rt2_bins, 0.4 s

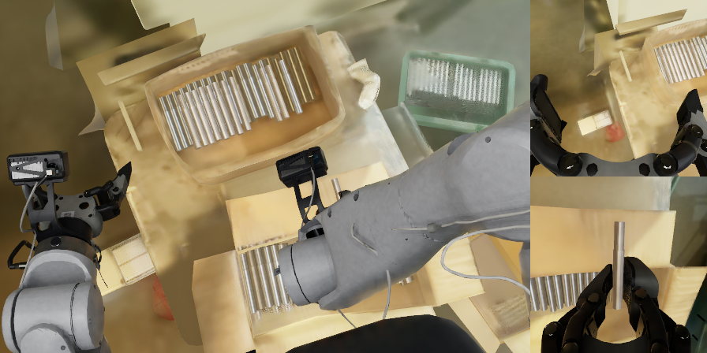R 318 -121 134, 34 -28 -90, 5 -95 31, 10. L 457 233 245, 81 -15 -56, -16 -99 2, 121. Camera 227 28 1170, 16 -4 -99, -26 -97 0

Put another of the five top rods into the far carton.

0 209 155 128 141 124 136 255 128 128 128 128 128 128 0
